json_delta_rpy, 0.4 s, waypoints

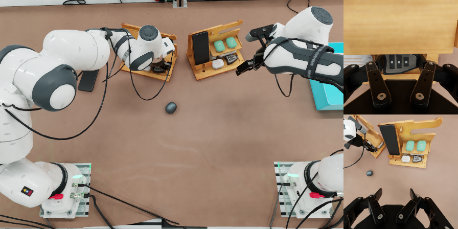R 416 -258 217, 8 32 -95, 41 -87 -26, 88. L 547 113 23, 14 -3 -99, -30 -96 -1, 61. Camera -48 26 1045, 32 2 -95, -1 -100 -3

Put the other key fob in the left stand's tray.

{"right": {"position": {"x": 0.0, "y": 0.8, "z": -0.4}, "rotation": {"roll": 0.0, "pitch": -0.2, "yaw": -0.2}}, "left": {"position": {"x": 0.3, "y": -2.4, "z": -1.1}, "rotation": {"roll": -0.4, "pitch": -0.1, "yaw": 0.1}, "grip": 0.87}}
